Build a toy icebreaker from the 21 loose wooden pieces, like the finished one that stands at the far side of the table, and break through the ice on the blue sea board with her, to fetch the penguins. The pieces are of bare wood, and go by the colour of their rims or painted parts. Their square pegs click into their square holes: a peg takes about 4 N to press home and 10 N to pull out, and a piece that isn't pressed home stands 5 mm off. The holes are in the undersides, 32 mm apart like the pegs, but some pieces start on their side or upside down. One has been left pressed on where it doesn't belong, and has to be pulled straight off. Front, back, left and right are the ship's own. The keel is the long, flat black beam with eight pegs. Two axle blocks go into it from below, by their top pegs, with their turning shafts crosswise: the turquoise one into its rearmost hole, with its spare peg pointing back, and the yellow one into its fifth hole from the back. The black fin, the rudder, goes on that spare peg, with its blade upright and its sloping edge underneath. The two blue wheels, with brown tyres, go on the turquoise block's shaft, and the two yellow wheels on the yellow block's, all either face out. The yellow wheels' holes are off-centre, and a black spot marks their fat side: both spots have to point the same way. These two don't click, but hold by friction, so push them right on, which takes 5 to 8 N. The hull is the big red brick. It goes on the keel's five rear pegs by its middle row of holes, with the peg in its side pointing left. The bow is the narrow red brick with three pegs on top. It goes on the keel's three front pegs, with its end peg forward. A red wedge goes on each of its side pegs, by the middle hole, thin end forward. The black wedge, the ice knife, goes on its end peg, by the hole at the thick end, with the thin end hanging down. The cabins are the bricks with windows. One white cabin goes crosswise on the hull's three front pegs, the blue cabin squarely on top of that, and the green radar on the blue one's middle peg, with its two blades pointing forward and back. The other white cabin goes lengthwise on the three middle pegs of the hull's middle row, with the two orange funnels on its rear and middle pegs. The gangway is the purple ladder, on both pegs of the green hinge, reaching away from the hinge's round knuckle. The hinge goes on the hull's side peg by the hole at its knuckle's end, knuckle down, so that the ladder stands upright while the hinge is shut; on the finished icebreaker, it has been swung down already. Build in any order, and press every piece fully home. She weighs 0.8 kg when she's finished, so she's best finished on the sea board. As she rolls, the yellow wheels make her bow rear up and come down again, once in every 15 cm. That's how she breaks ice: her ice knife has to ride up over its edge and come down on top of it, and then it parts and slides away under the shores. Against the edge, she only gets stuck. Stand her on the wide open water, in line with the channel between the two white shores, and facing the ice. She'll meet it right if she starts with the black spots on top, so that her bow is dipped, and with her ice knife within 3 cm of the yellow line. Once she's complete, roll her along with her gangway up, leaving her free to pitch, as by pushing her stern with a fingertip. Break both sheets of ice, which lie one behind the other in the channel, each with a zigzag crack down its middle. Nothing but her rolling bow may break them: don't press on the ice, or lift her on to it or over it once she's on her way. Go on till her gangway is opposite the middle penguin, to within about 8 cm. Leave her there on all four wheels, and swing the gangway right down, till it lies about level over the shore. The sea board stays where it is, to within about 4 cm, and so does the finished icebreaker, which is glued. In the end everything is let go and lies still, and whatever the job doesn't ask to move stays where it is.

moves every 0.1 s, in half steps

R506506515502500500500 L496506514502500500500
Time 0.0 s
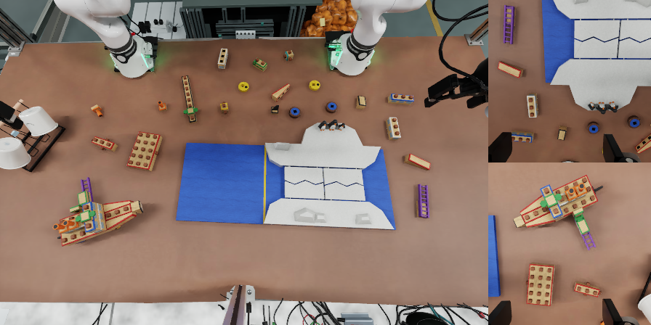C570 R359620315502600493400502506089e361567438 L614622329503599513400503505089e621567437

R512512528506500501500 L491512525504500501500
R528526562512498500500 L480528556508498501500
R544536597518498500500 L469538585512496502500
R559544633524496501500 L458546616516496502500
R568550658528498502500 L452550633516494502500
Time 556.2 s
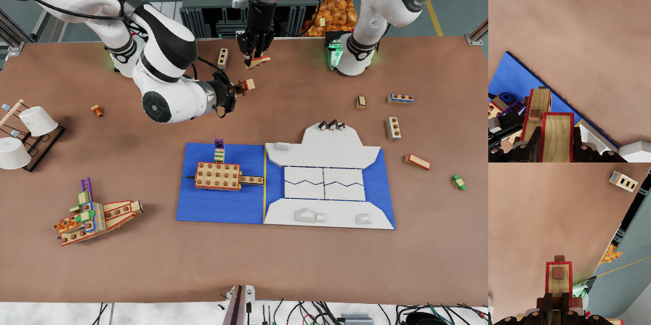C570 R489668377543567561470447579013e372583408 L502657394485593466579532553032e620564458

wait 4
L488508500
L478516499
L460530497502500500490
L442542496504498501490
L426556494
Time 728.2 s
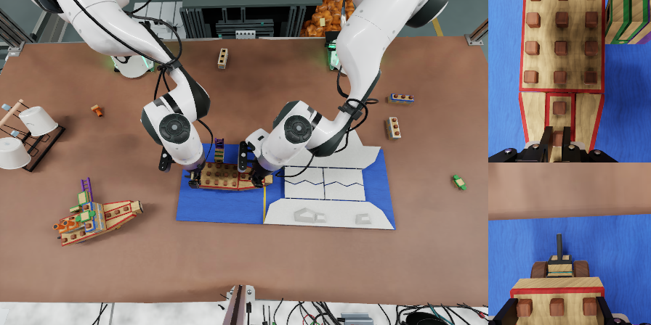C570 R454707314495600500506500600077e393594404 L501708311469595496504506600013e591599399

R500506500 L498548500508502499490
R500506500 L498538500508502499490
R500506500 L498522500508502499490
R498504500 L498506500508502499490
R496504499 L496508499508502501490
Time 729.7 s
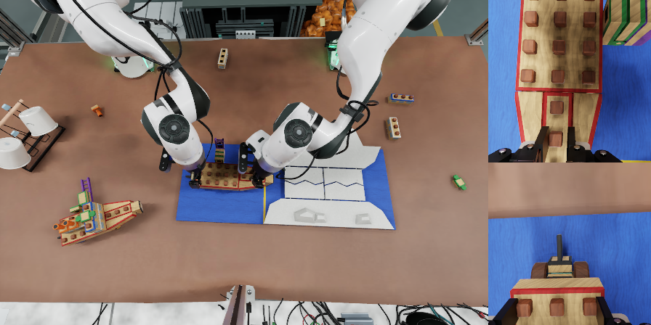C570 R455708314496600500506500600077e393594404 L502709311470595499504502600021e592600398

L495504495
L496504497
L498504500
L500504500
L500504500
L500504500
L500504500
L500504500
L500504500
L500504500
L500504500
L500504500
L500504500
L500504500
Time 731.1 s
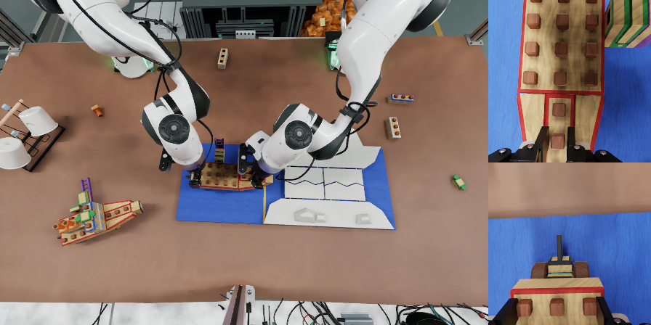C570 R455708314496600500506500600077e393594404 L501709311469595500504502600021e592601397

L500504500
L500504500
L500504500
R498498500500500502514 L506488501
R498498500500500502511 L510472499
R498498500500500502511 L518446502
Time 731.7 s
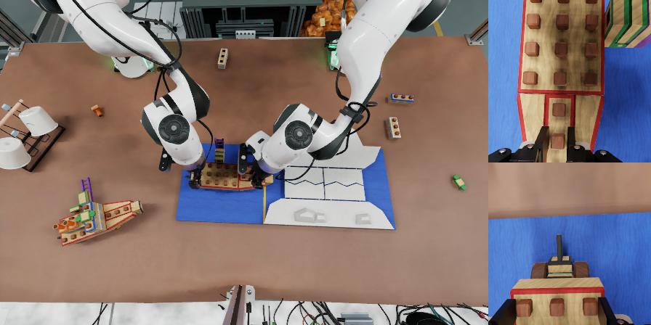C570 R454708314496600500506500600081e393594404 L501709311469595500504501600021e592601397

R498498500500500502508 L526420503
R500480498 L523414525506492497536
R502462498 L519414553513488494536
R502436500 L504432603524474487534
R501414504 L489448644533464482521
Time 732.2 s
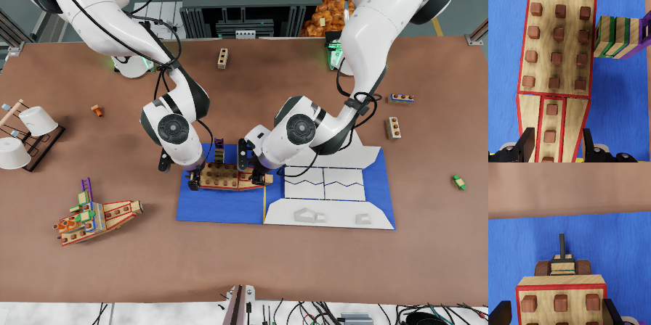C570 R455706313496600500507501600088e392593405 L500701316469595504497495600054e592597400

R480416526502492500500 L476462678539454477507
R464428546502486500500 L472466698542450471500
R429452579502476498500 L475468702543446467500
R396470611504466499500 L482466699541446465500
R371478636503458496500 L487468690537446463500
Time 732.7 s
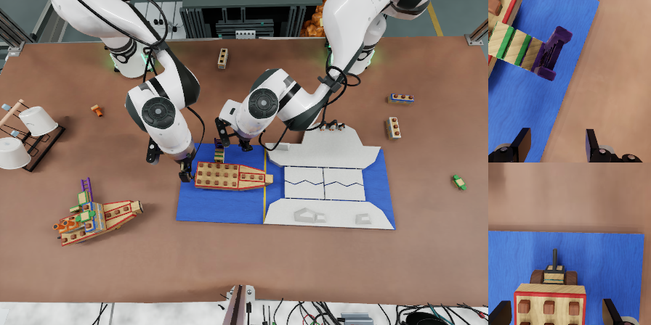C570 R446697319495600500497500600088e386585412 L488701351480595524466470589057e586593408

R357480650503456494500 L490470682535448462500
R351478662501454492500 L490478680534448458500
R353476666501454490500 L488484680534448456500
R359476663501456490500 L486492682532448454500
R364478655499458492500 L482500679530448454500
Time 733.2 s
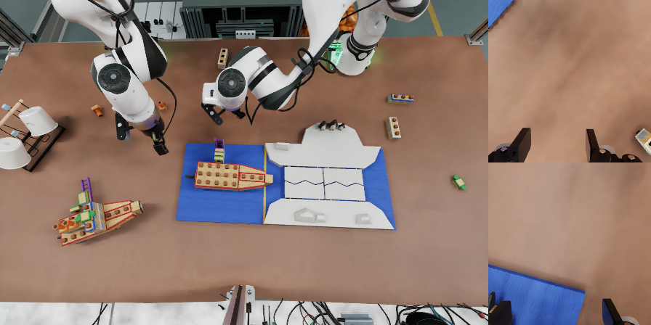C570 R420696343497600502471497596088e373570433 L480702385491590542434463565057e579592415

R385480636497462492500 L479510671530452454500
R402482616497468492500 L478518665528454455500
R430484588497476492500 L474524662528456453500
R451486564497482492500 L472526662527456449500
R475488539497488492500 L468524661527458447500
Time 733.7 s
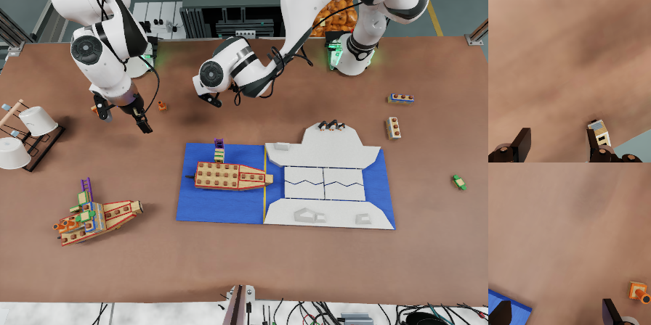C570 R404694359497600502456497590088e366565452 L474708415499583556413472540057e572596419

R489492523497492492500 L463520657525460447500
R498492512497494492500 L464512634520466452500
R501494508499496492500 L469508613518470456500
R501492506499496492500 L480498578513478465500
R501492506499496492500 L487490551510484473500
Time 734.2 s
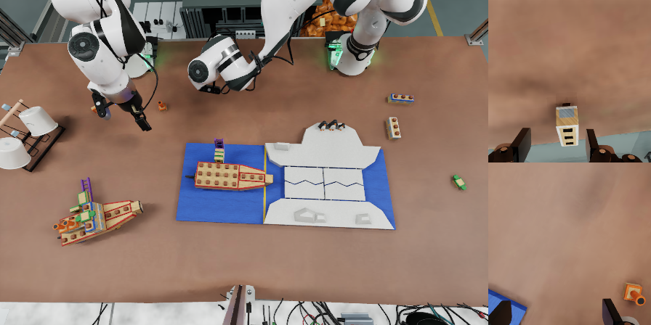C570 R403694361498600501454498589088e365565455 L466716444507573568402494517057e561605422

R499492506497496494500 L495480524506490483500
R499492506 L501472506504494486500
R499494506 L504470499501496490500
R501496504 L506468497499498492500
L508470497499498492500
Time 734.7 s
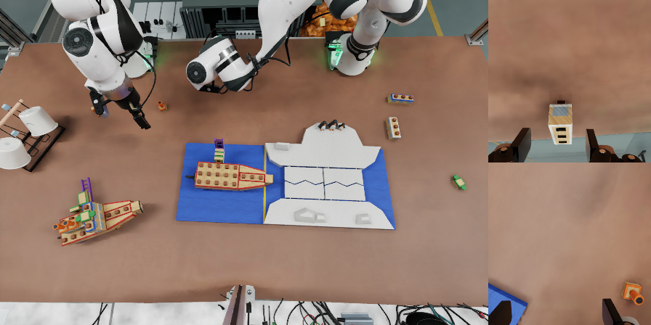C570 R402693362501600500453501588088e364565457 L465717446508571570401497514057e560607422

L508472497499498492500
R504504499 L508474497499500494500
R504504499 L508480497
R504504499 L508486497
R504504499 L508494497
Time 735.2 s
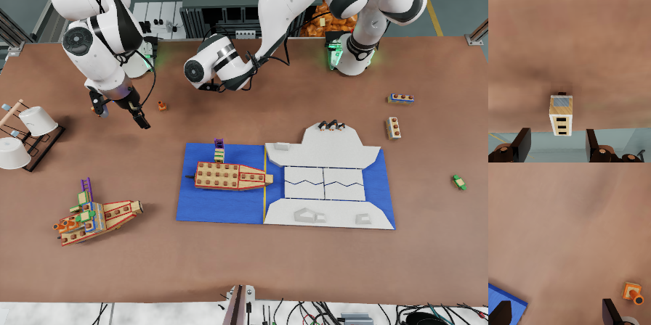C570 R402692362501600500453501588088e364565458 L465713446509570570401500513057e560607422

R504504499 L508498497
R504504499 L510502497
R504504499 L510504497
R502504498 L508504499
R502504498 L508502501
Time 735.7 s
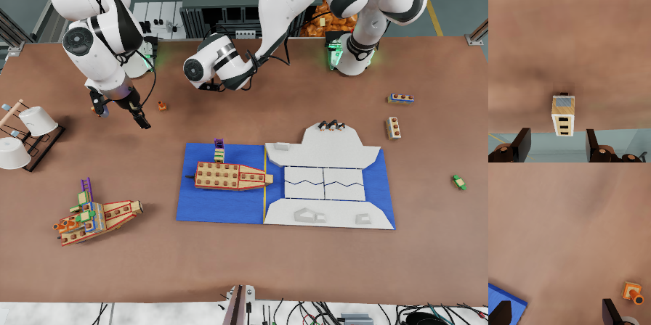C570 R403693362501600500453501588088e364565458 L466713445510571570401500514057e560606422

R502502498 L506502501
hold
hold
hold
L496502499
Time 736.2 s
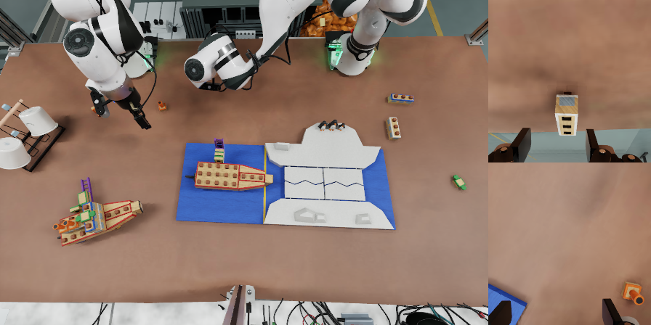C570 R403693362501600500453500588088e364565457 L467713446511571570401501514057e561606422

L496502499
L496502499
L496502499
L496502499
L496502499
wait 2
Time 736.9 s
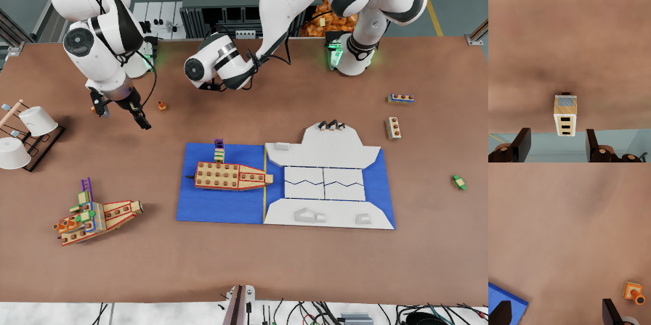C570 R403693362501600500453501588088e364565457 L466713445510571569401500514057e561606422

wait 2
L498514512
L499526524
L499542538
L500550546
L498548544
L497546540
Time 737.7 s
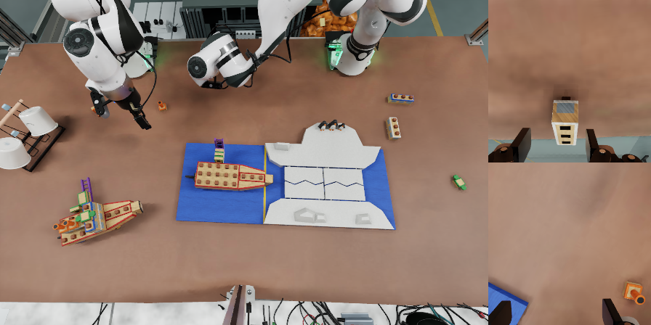C570 R403693362501600500453501588088e364565457 L467719451510572568401501514057e560606424

L494540531
L492534527
L491528523
L492522517
L492522517
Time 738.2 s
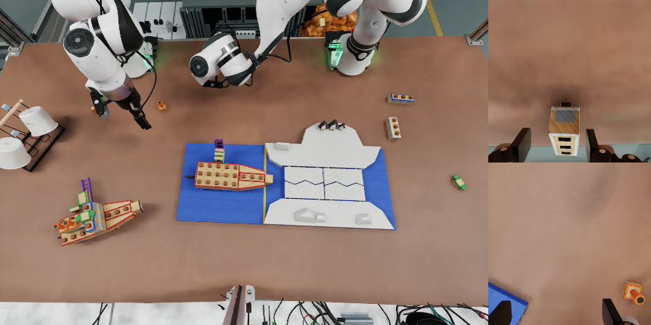C570 R403693362501600500453500588088e364565457 L468723455511572568401501514057e559607424

L492522517
L489522519
L489524521
L489520519
L488516515
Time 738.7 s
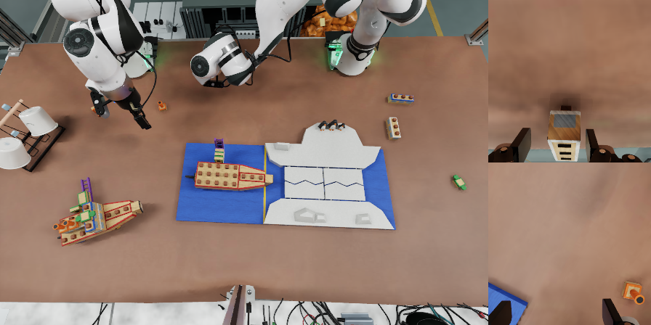C570 R403693362501600500453500588088e364565457 L468725457511573568401501514057e558608425

L489512511506498501500
L489510509506498501500
L489510507506498501500
L487510506506498501500
L487508506506498501500
L487506504
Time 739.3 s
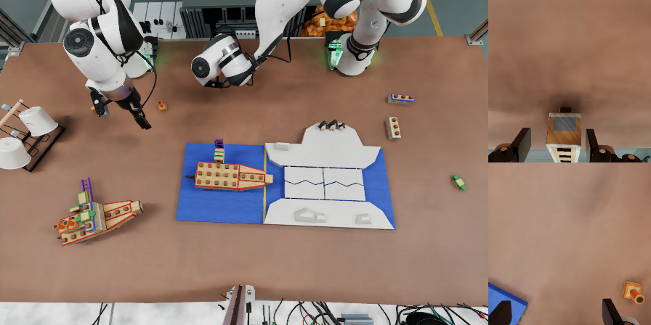C570 R403693362501600500453500588088e364565457 L468727458511571569401501514057e558609425

L488502500
L490500499
L494498499
hold
hold
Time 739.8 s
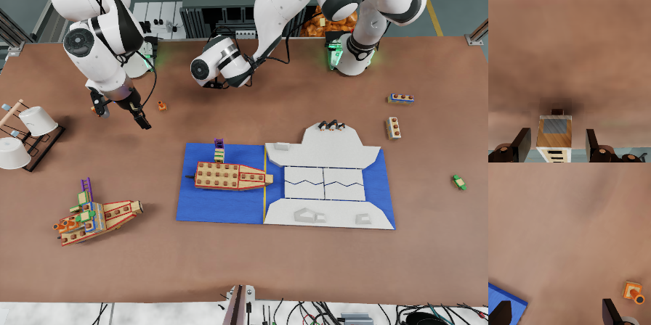C570 R403693362501600500453500588088e364565457 L466727459509571570401500513057e557610424

L504498499
L506498497
L506498497
L504498499
L504496501
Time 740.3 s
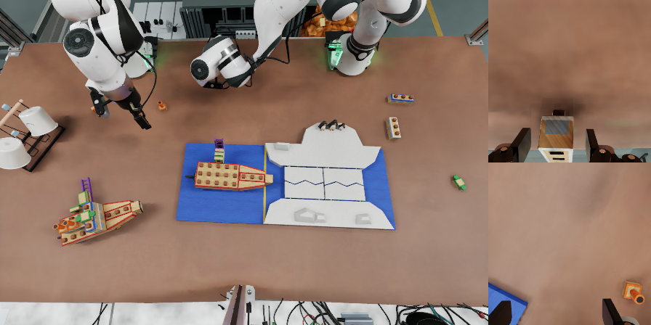C570 R403693362501600500453500588088e364565457 L467727458510571570401501514057e557610425

hold
hold
hold
hold
L500498500500500500460
L500498498500500500460
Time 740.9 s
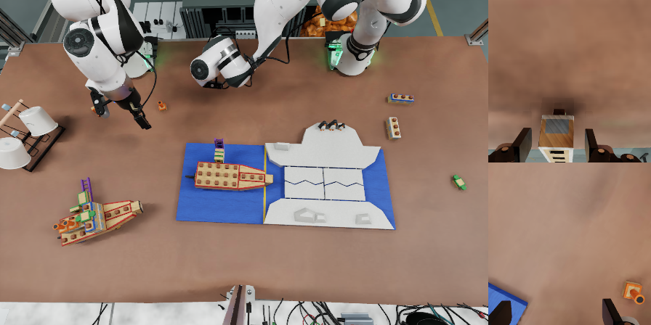C570 R403693362501600500453500588088e364565457 L467727458510571570401501514047e557610425

L500498498500500500460
L502498498500500500461
L502500500500500500468
L502500500500500500468
L502498500500500500468
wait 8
L502484500
L502468498
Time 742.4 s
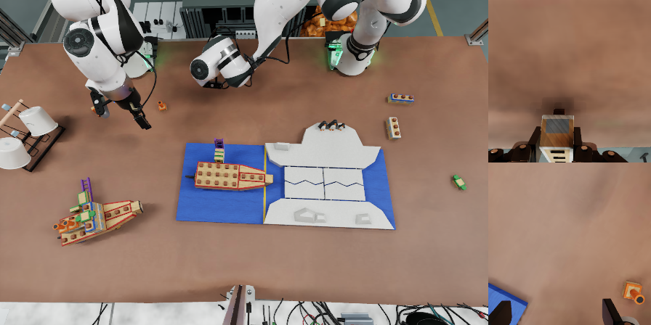C570 R403693362501600500453500588088e364565457 L467726458510571570401501514032e557609425

L506442487500508512490
L512422473503514523490
R504498501500492500460 L523416451509528541490
R510496503498484500460 L533420434513538554490
R523492509494464499460 L541428423514544564490
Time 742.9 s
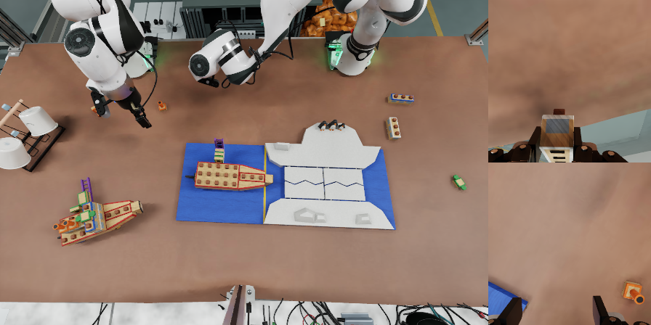C570 R404693362501600500450500587064e364565457 L468713451506570571406480528032e563603422

R533486512490446499476 L543434421515548571490
R540482515486434498491 L543438423512548574490
R544478516482430496500 L540436427512548576490
R547478512480428497500 L538436428510548576490
R547480510480428497500 L536434428508548578490
